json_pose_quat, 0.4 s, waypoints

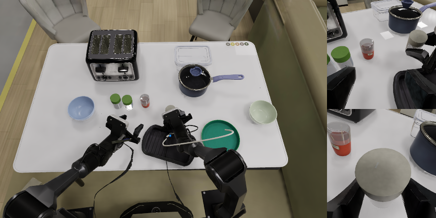R 433 -117 77, 86 17 -48, 30 -93 20, 45. L 362 62 159, 74 -48 -47, -54 -84 1, 65. Camera 5 -46 975, 45 -3 -89, -6 -100 1
{"right": {"position": [0.433, -0.117, 0.077], "rotation": [0.009, 0.841, 0.185, 0.508], "gripper": 0.045}, "left": {"position": [0.362, 0.062, 0.159], "rotation": [0.146, 0.825, -0.238, 0.492], "gripper": 0.065}}

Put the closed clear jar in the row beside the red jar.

{"right": {"position": [0.488, -0.090, 0.085], "rotation": [-0.028, 0.866, 0.104, 0.488], "gripper": 0.000}, "left": {"position": [0.362, 0.062, 0.160], "rotation": [0.146, 0.821, -0.242, 0.496], "gripper": 0.066}}
